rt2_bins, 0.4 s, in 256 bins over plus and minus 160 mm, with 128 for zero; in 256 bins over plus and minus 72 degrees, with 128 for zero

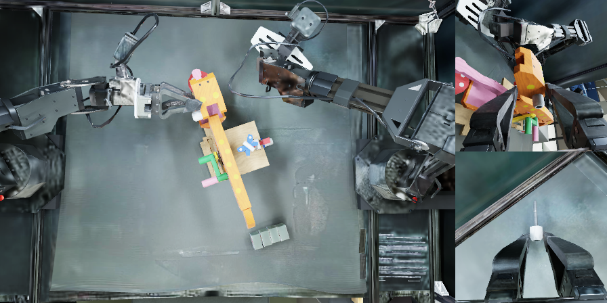R 325 -188 62, 56 -38 -73, -59 -81 -4, 16. L 138 38 233, 4 -99 -14, -41 -14 90, 39. Camera 10 10 846, 5 -6 -100, 1 -100 6

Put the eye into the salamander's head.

0 123 129 134 127 128 158 255 128 128 128 128 128 128 255
